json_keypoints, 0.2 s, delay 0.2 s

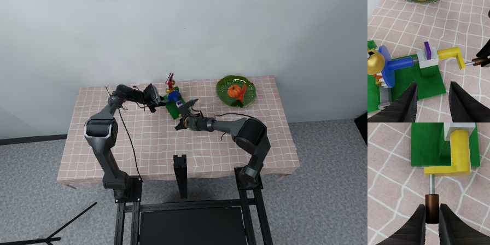R 302 -21 83, 49 18 -85, 45 -89 7, 13. L 385 89 163, 16 -75 -64, -98 -21 0, 29. Camera -187 8 1011, 46 -2 -89, -8 -100 -2
{"right": {"points": [243.4, -42.5, 186.0, 294.5, -5.9, 82.4, 309.3, -35.5, 84.5]}, "left": {"points": [365.6, 179.6, 239.2, 361.2, 84.1, 162.7, 409.0, 94.5, 162.6]}}

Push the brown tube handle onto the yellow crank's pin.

{"right": {"points": [251.9, -39.3, 186.1, 306.2, -7.4, 83.5, 315.2, -25.3, 84.6]}, "left": {"points": [365.6, 179.6, 239.3, 360.9, 84.1, 162.7, 409.4, 94.6, 162.6]}}
